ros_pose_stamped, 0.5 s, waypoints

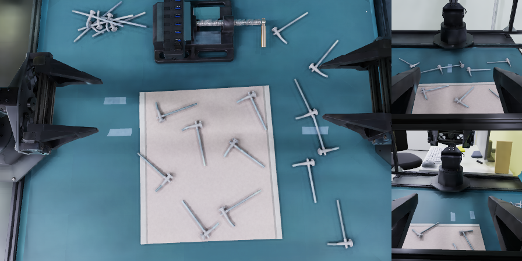R 5 -180 306, 1 100 3, 100 -1 2, 70. L -5 179 287, -1 -100 -4, -100 1 1, 70. Camera -159 4 784, 22 3 -97, 0 -100 -3
right_pose: {position: {x: 0.0054, y: -0.1802, z: 0.3059}, orientation: {x: -0.490, y: -0.494, z: -0.515, w: 0.501}}
right_gripper: {position: 0.0698}
left_pose: {position: {x: -0.0048, y: 0.1785, z: 0.2874}, orientation: {x: 0.510, y: -0.512, z: 0.485, w: 0.492}}
left_gripper: {position: 0.0704}

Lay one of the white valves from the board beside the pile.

right_pose: {position: {x: -0.0238, y: -0.1948, z: 0.2751}, orientation: {x: -0.599, y: -0.487, z: -0.354, w: 0.528}}
left_pose: {position: {x: 0.0090, y: 0.1657, z: 0.2435}, orientation: {x: 0.607, y: -0.567, z: 0.394, w: 0.394}}
